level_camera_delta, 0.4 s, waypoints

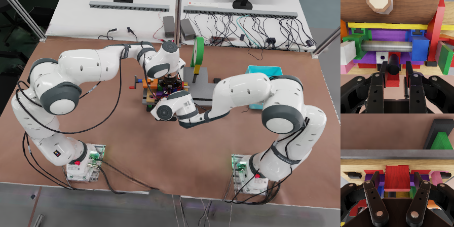R -14 944 517, 2 78 62, -100 0 3, 64. L 4 897 566, 1 100 2, 100 -1 -1, 30. Camera 1113, 1 91 41, 100 -1 0

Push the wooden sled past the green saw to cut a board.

R500500500500500500501 L494479498499500501499
